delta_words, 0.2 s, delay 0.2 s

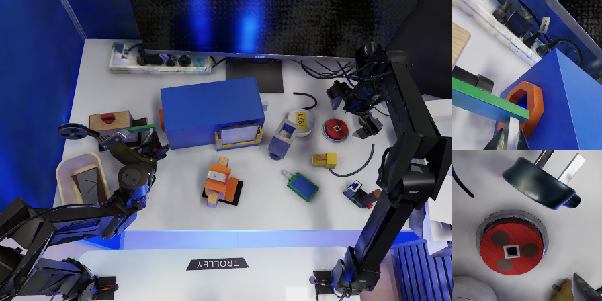R 342 788 401, 2 100 -1, 47 -2 -88, 87. L -165 764 340, 8 27 96, 75 -65 12, 11. Camera 856, 2 93 37, 100 -3 0

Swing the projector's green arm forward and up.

R left 3 up 2 away 3 tipaway 1 tipleft 2 open 1 L left 4 up 21 near 1 tipaway 3 tipright 19 close 11
